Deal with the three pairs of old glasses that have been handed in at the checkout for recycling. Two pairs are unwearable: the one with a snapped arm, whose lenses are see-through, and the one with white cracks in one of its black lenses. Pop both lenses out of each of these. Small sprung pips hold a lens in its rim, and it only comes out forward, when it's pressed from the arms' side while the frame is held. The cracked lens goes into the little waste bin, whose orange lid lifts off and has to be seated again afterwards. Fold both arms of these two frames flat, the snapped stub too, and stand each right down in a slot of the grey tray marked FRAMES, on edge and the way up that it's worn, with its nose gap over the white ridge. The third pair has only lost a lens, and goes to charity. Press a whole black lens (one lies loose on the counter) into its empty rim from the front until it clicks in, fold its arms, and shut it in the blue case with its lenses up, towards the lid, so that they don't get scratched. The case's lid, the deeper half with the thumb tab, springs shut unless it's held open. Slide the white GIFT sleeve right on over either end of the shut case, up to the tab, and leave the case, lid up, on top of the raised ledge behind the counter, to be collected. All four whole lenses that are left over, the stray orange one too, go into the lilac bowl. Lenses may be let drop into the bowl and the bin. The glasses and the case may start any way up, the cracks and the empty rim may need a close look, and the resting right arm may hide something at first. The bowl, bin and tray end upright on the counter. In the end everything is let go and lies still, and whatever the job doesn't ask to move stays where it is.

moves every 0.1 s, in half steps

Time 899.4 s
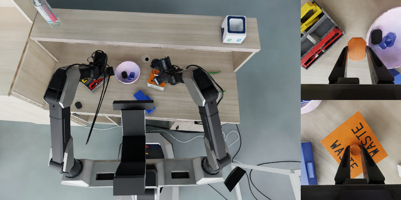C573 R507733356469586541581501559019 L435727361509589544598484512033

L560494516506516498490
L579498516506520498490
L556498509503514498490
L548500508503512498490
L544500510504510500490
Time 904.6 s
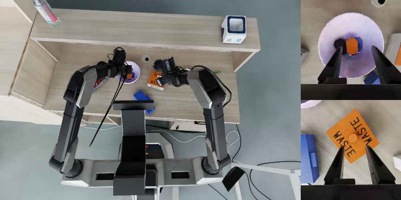C573 R511727352469586542581501559039 L461728367521586547598483488055

hold
hold
hold
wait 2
R492504484497500499506
R486508466496500498506
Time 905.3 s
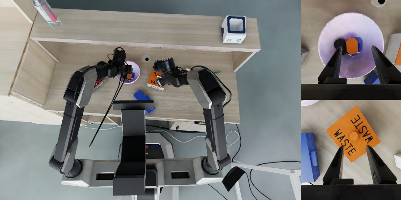C573 R511728350470587540581501558043 L461728367521586547598483488055

R468516431494498494519
R453520404491496494516
R444522386488494493524
R446524385490494492517
R447522387490492492512
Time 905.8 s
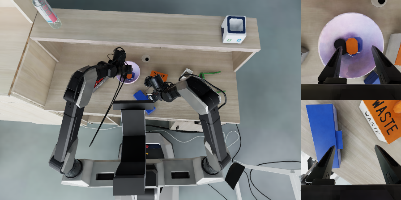C573 R500734326476592532581501559077 L461728367521586547598483488055

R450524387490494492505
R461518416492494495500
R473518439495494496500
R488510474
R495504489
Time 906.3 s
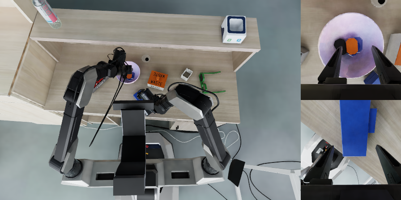C573 R494737311478594527579501561080 L461728367521586547598483488055

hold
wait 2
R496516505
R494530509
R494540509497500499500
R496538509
